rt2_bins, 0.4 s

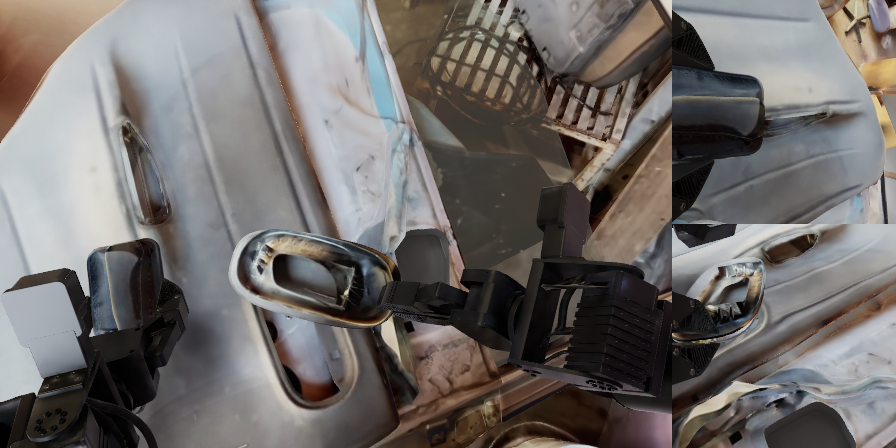R 297 -95 237, 37 60 -71, -34 -63 -70, 7. L 354 191 246, 71 2 -71, 4 -100 1, 80. Camera 156 -4 889, 35 -7 -94, -19 -98 0

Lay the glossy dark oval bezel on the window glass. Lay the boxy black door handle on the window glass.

0 151 89 124 126 127 107 255 122 82 128 127 126 92 159
